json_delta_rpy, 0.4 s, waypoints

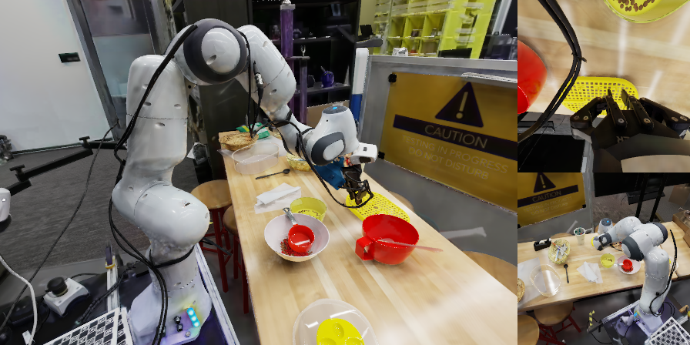R 615 5 39, 32 -6 -95, 16 99 -1, 28. Camera -4 -505 551, 39 79 -47, 88 -47 -6

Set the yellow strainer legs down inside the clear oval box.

{"arm": {"position": {"x": 0.1, "y": 0.3, "z": -10.8}, "rotation": {"roll": -0.2, "pitch": -0.6, "yaw": -0.5}, "grip": 0.33}}
